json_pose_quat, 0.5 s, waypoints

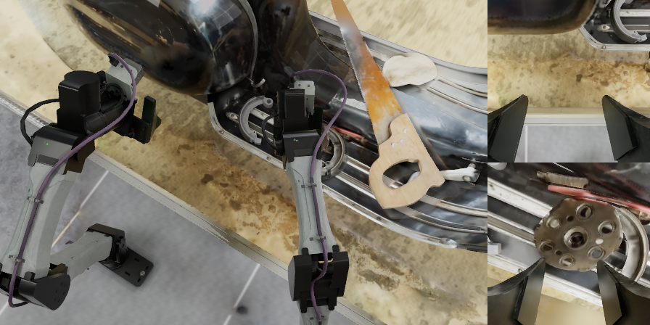R 471 13 393, 64 14 -76, 37 -92 15, 59. L 278 322 528, 83 0 -55, 0 -100 1, 87. Camera -4 -111 1336, 34 20 -92, 51 -86 0
{"right": {"position": [0.471, 0.013, 0.393], "rotation": [0.002, 0.914, 0.205, 0.350], "gripper": 0.059}, "left": {"position": [0.278, 0.322, 0.528], "rotation": [0.003, 0.881, 0.001, 0.473], "gripper": 0.087}}

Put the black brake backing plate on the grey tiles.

{"right": {"position": [0.496, 0.009, 0.345], "rotation": [0.022, 0.921, 0.204, 0.331], "gripper": 0.058}}
